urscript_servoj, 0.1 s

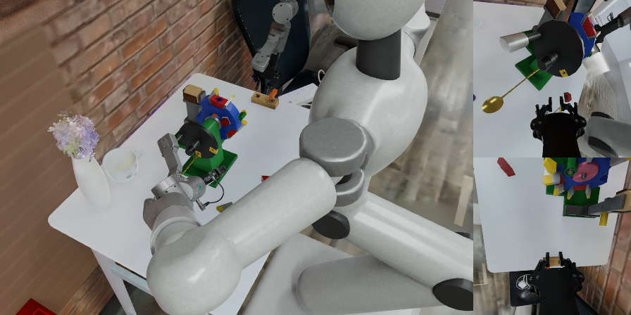R joints 104 78 -120 -111 19 19 58, 368 -287 146, 13 25 -96, 98 9 15, 25. L joints -84 65 122 -108 -99 19 -22, 329 95 115, 10 -80 -59, -58 -53 62, 20. Camera -76 710 983, 32 -60 -73, -88 -47 0
servoj([1.8165, 1.3616, -2.0912, -1.9326, 0.3305, 0.3380, 1.0098]) # right
rq_move(166) # right
servoj([-1.4656, 1.1300, 2.1308, -1.8858, -1.7328, 0.3268, -0.3765]) # left
rq_move(183) # left

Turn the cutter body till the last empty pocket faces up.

servoj([1.8139, 1.4195, -2.0693, -1.9408, 0.4127, 0.2134, 0.9610]) # right
rq_move(163) # right
servoj([-1.3949, 1.0633, 2.1169, -1.7800, -1.8478, 0.2882, -0.4769]) # left
rq_move(185) # left
